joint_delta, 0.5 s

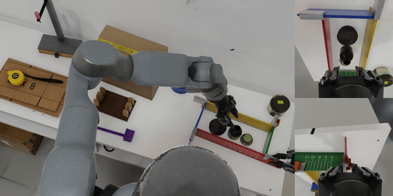R joints 0 26 -79 75 -137 -20 50, 419 -275 57, 4 71 -71, -100 6 0, 21. L joints -11 -68 80 -75 125 -25 -33, 494 -109 106, -2 -53 -85, 100 -3 0, 44. Camera -80 18 1300, 42 15 -90, 34 -94 0

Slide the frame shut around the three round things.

R500500500500500500500479 L550577432352325367776497
